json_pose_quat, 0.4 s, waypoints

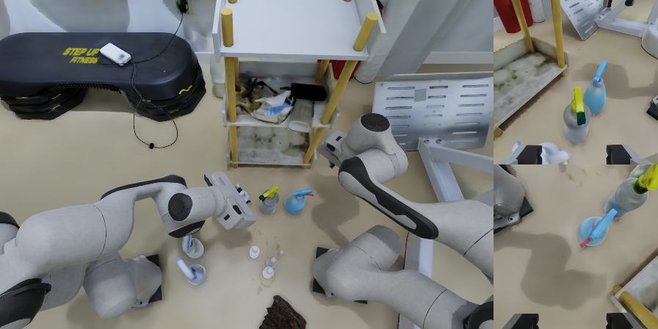R 304 -369 318, 0 0 -100, 73 69 0, 46. L 222 -30 312, 35 -57 -75, -85 -53 1, 45. Camera -85 -22 1148, 45 -3 -89, -4 -100 1
{"right": {"position": [0.304, -0.369, 0.318], "rotation": [0.002, -0.396, -0.918, -0.001], "gripper": 0.046}, "left": {"position": [0.222, -0.030, 0.312], "rotation": [0.174, 0.818, -0.453, 0.309], "gripper": 0.045}}

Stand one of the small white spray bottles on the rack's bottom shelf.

{"right": {"position": [0.310, -0.462, 0.331], "rotation": [0.001, -0.543, -0.840, 0.000], "gripper": 0.045}, "left": {"position": [0.165, -0.059, 0.294], "rotation": [0.161, 0.835, -0.410, 0.330], "gripper": 0.046}}
